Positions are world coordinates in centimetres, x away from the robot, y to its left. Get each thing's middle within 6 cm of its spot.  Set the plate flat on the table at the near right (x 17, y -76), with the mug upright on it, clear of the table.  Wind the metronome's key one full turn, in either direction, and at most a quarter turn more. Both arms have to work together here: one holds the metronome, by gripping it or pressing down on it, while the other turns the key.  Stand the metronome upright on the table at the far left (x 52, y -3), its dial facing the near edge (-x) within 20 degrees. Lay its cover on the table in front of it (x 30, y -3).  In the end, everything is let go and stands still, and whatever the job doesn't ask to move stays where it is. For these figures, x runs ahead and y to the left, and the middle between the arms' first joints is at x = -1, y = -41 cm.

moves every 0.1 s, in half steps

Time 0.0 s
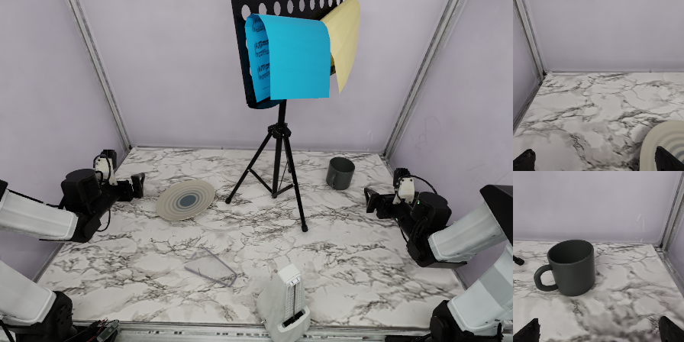C541 R598633386492515599600501508094 L403628393504520598600498496094

L504518484486490497500
L507538469473480492500
L521546448464470489500
L533544433458464487500
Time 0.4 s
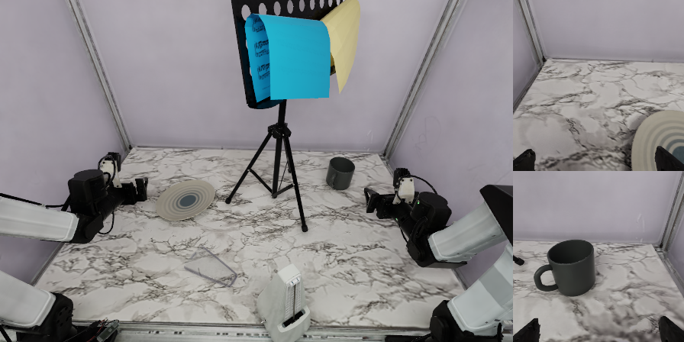C541 R598633386492515599600501508094 L407632390500530595600496501094

L538546424454460486500
L534546423452458485500
L521536437460460488500
L521528437464460489500
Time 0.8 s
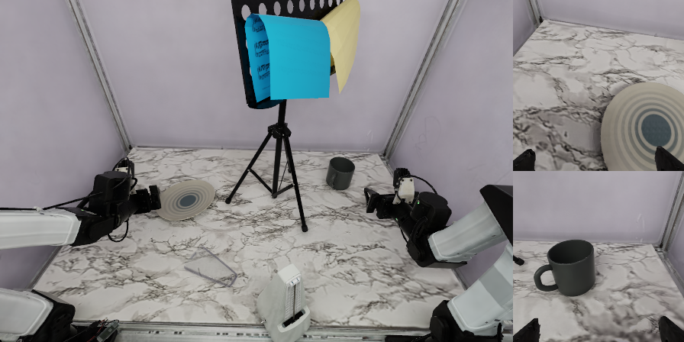C541 R598633386492515599600501508094 L417636380492549587599491514094

L526526433464460487500
L518516445474468490500
L524510445474468489500
L521514442472466490500
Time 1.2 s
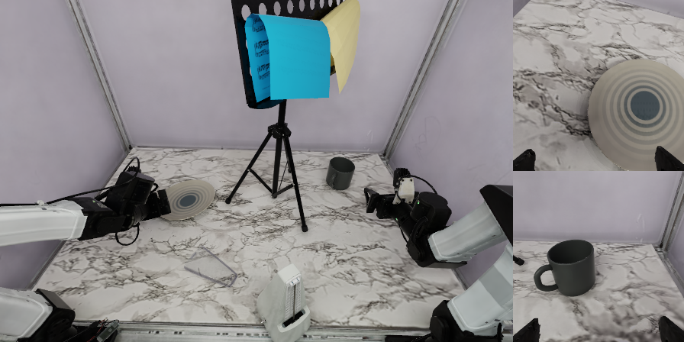C541 R598633386492515599600501508094 L424638373487561578596488525094

L540514436466464488500
L552518432464466487500
L545524427459464489500
L538526424458462491500
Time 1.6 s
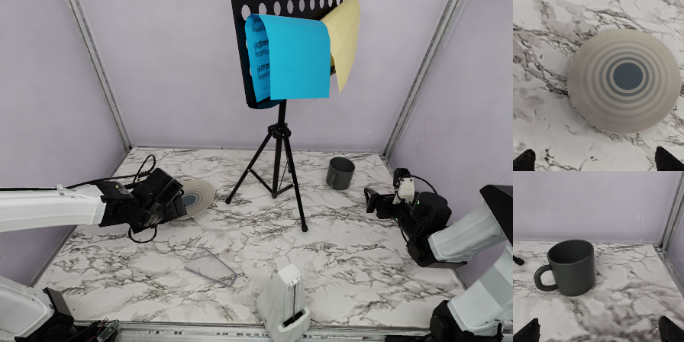C541 R598633386492515599600501508094 L435639366487572568593484535094

L541524423458464491500
L545524423459466489500
L550526420457466489500
L553526419455468488500
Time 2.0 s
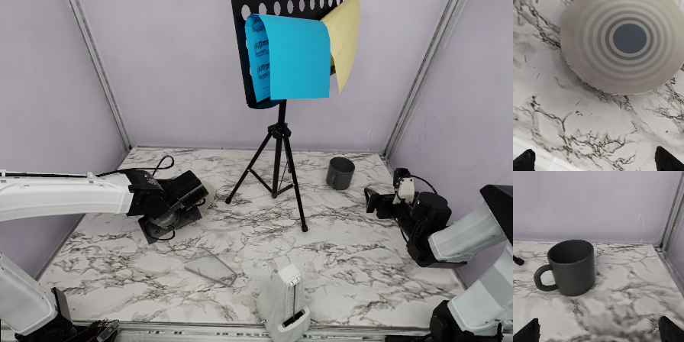C541 R598633386492515599600501508094 L447641357485585550585486550094

L555524420455468490500
L553524417455468490500
L553524417455470490500
L551522418455470490500
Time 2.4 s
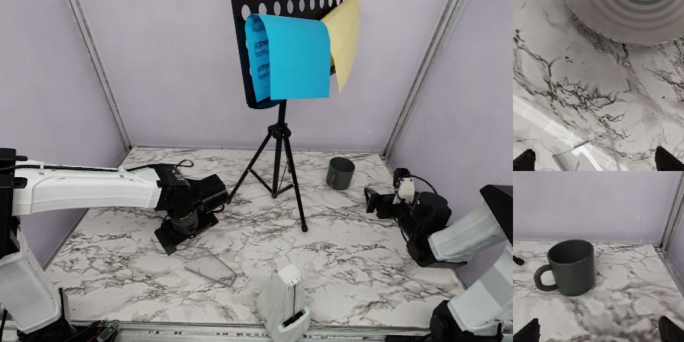C541 R598633386492515599600501508094 L459644348488594532577489562094

L530516434463476495500
L526514441467480497500
L522512446470482500500
L523510449472484501500
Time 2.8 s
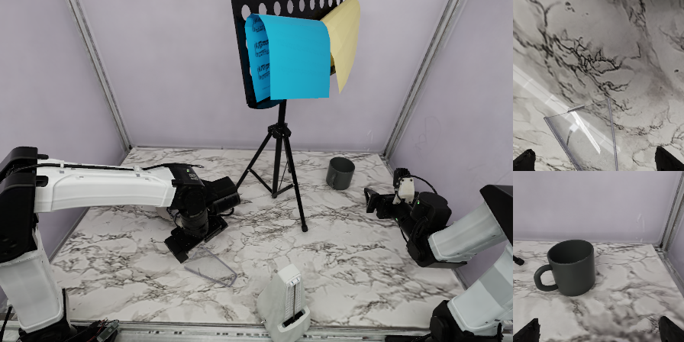C541 R598633386492515599600501508094 L466646342492598518571493570094

L521510452476486502500
L515508459480488503500
L508506465483492505500
L506506472486494503500
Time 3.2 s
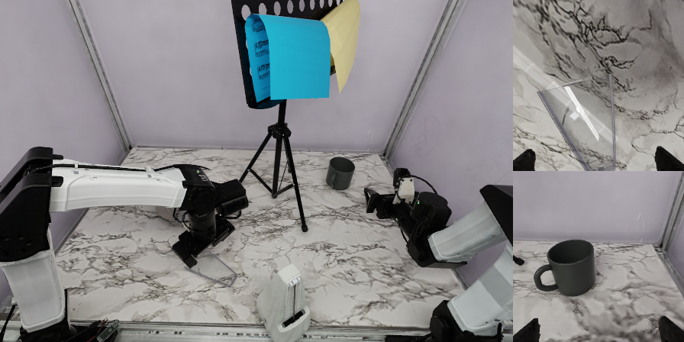C541 R598633386492515599600501508094 L471647339494599511568496573094

L505506474488496504500
L504506476487496506500
L508504477489496507500
L504504478489496507500
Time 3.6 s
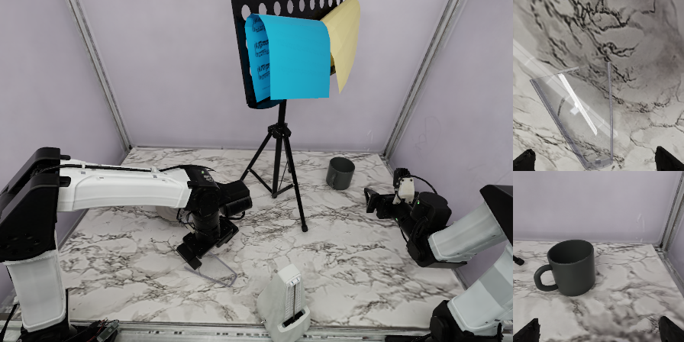C541 R598633386492515599600501508094 L473648338496600508567497574094

L495504479491496507500
L490502481493498508500
L487502483495498509500
L486502484495498509500
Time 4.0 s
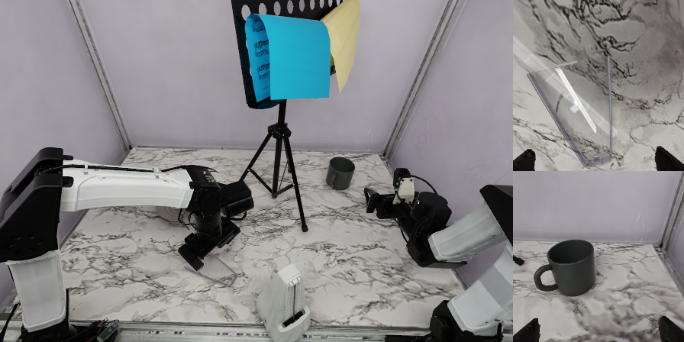C541 R598633386492515599600501508094 L474648337496600507567498574094

L486502484495498509500
L488502487495498509500
L491500490495500507500
L493500495
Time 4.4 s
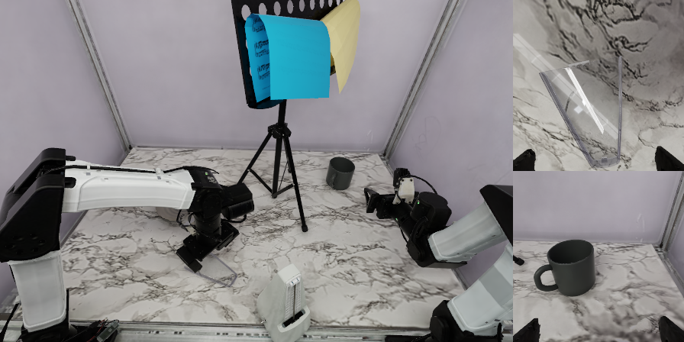C541 R598633386492515599600501508094 L473648335492600505566502575094

hold
hold
hold
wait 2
R493512485485508499500 L504514499
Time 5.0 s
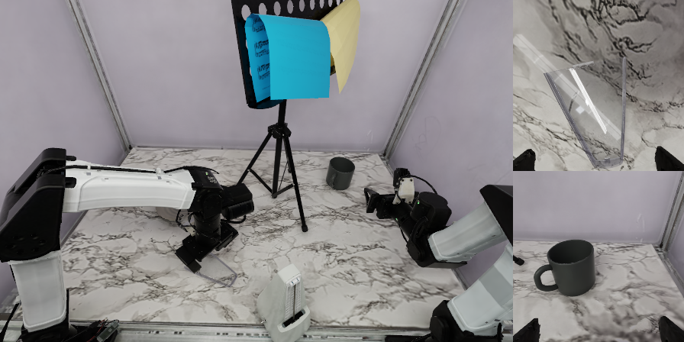C541 R598633386492515599600501508094 L472648335491600504566503575094

R487524472474516497500 L505530498501498498500
R467510456470520495500 L507544498
R456492450472520494500 L504556495
R455484448473522492500 L503552497
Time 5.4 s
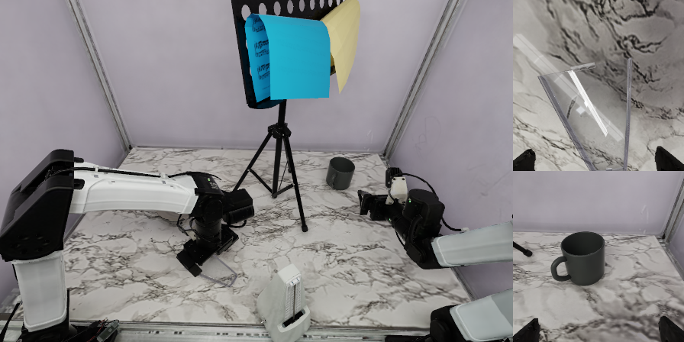C541 R590631381495523597600500505094 L472653334491600503566503575094

R459484449473524492500 L504544499
R481494465479522493500 L506528502
R480478472483522494500 L504526501
R479468471487522495500 L500526500
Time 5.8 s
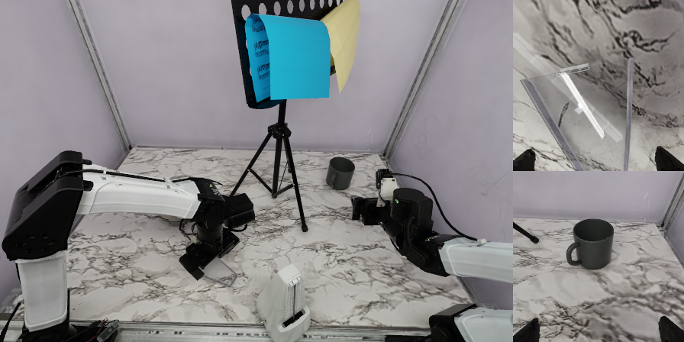C541 R583630374501534594600496500094 L473656335492600504566502575094

R478464479492518497500 L499524497
R466446475496516499500 L497526497
R470450472492518497500 L498526499
R477458477494518498500 L497524497
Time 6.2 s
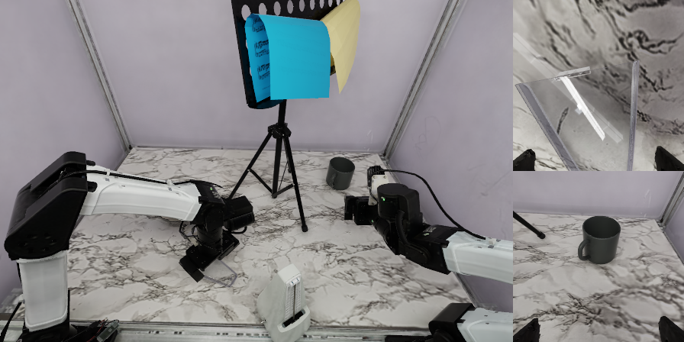C541 R575625370504537593600494498094 L473658335492600504566503575094

R466448471494514500500 L497520497
R470452466492516499500 L497516497
R476458472494514498500 L497512497
R465454466494510500500 L495512496
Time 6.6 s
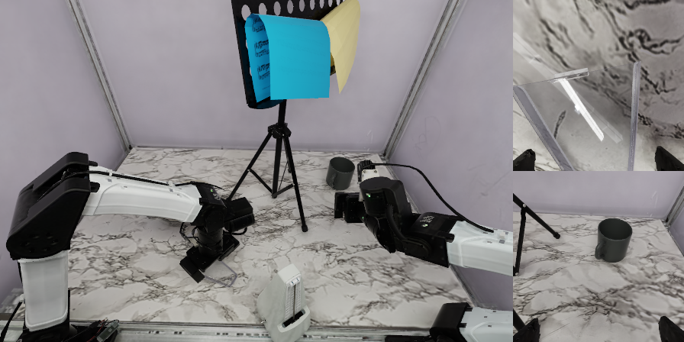C541 R567619366504541591600494498094 L473659335492600504566502575094

R469462461490512498500 L497510497
R476466468490512498500 L498506499
R464462464489506500500
R468468459485508499500
